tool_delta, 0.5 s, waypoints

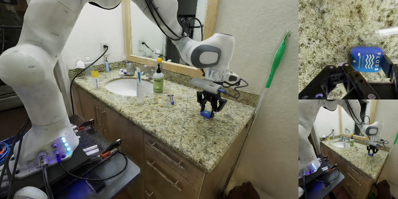R 283 366 605, 0 100 0, -56 0 83, 52. Camera 382, 0 44 90, 100 -1 0

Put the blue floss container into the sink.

R500500466500500500460
